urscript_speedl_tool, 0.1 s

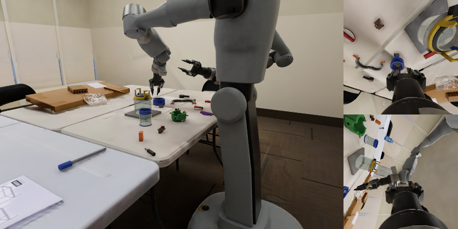R 55 94 1298, -88 -30 -37, 41 -88 -25, 46. L -108 285 1385, -16 87 47, -95 0 -33, 30. Camera 371, 0 29 96, 100 0 0

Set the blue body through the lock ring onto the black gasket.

speedl(in_tool([0.023, -0.009, -0.011, -0.04, 0.02, -0.11]), a=5) # right
rq_move(140) # right
speedl(in_tool([0.006, -0.007, 0.002, 0.03, -0.01, -0.01]), a=5) # left
rq_move(179) # left
